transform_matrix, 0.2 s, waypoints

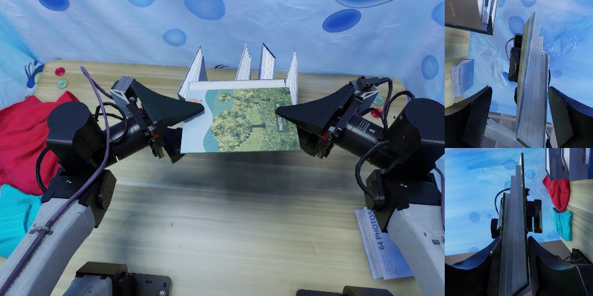R 300 -67 266, 53 84 -9, -15 -2 -99, 30. L 288 79 253, 60 -79 -10, 19 2 98, 70. Camera 54 -5 730, 37 7 -93, 9 -100 -4
right matrix: 0.836 -0.148 0.528 0.300 -0.535 -0.015 0.844 -0.067 -0.117 -0.989 -0.092 0.266; gripper: 0.030
left matrix: 0.773 0.194 0.603 0.288 0.612 0.021 -0.791 0.079 -0.166 0.981 -0.103 0.253; gripper: 0.070

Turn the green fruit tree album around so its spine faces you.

right gripper: 0.000
left matrix: 0.772 0.159 0.616 0.293 0.621 0.019 -0.783 0.079 -0.136 0.987 -0.084 0.264; gripper: 0.030
